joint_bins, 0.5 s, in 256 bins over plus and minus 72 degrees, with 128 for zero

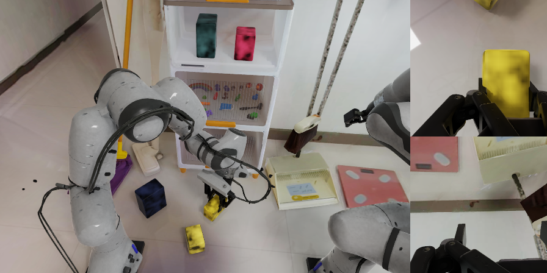R joints 15 -67 -19 -160 -23 123 8, 350 -432 408, 50 1 -87, -1 100 0, 89. L joints -61 16 7 -138 -12 134 -11, 227 48 45, -28 19 -94, 57 82 0, 47. Camera -424 30 1002, 74 7 -66, 9 -100 1

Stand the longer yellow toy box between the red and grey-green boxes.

128 128 128 128 128 128 128 255 125 107 129 117 140 130 111 21
